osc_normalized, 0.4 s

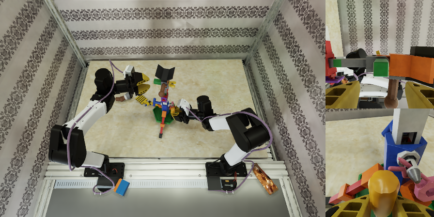R 279 -53 105, 28 90 -34, 95 -30 -2, 21. L 313 76 325, 16 -99 -1, -1 -1 100, 49. Camera -173 -11 966, 49 2 -87, 0 -100 -2

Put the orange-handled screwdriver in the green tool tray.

[-0.001, -0.001, -0.010, 0.000, 0.000, 0.000, 1.00, 0.000, 0.000, 0.000, 0.000, 0.000, 0.000, -0.08]
